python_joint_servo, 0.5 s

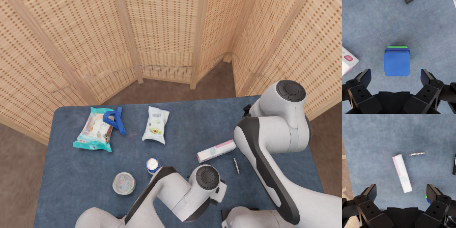R joints 1 -42 1 -152 1 113 46, 337 -239 339, 4 1 -100, -100 0 -4, 85. L joints -33 -26 -34 -166 -22 143 27, 158 -44 159, 1 0 -100, -88 48 -1, 85. Camera 78 54 1122, 40 -1 -91, -5 -100 -1
right.servo_j([0.013, -0.726, 0.010, -2.659, 0.018, 1.971, 0.803])
right.gripper.move(0.085)
left.servo_j([-0.582, -0.446, -0.597, -2.903, -0.388, 2.491, 0.477])
left.gripper.move(0.085)

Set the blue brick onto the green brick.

left.servo_j([-0.589, -0.467, -0.574, -2.895, -0.391, 2.452, 0.493])
